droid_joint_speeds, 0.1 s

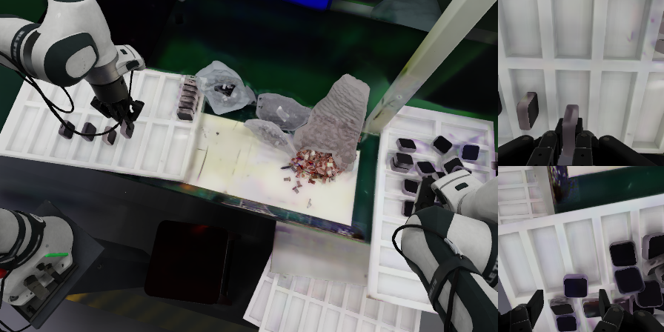R joints -6 12 8 -127 -16 140 -89, 556 -389 141, 4 -14 -99, 97 23 1, 66. L joints -5 0 11 -150 -7 136 -17, 369 408 95, -21 -11 -97, 47 -88 0, 16. Camera 245 -95 853, 27 20 -94, 58 -81 0

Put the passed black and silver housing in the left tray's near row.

[0.04, 0.21, -0.14, 0.00, -0.30, 0.22, 0.20, 0.26, -0.01, 0.17, -0.03, 0.00, -0.08, 0.17, 0.05, 1.00]
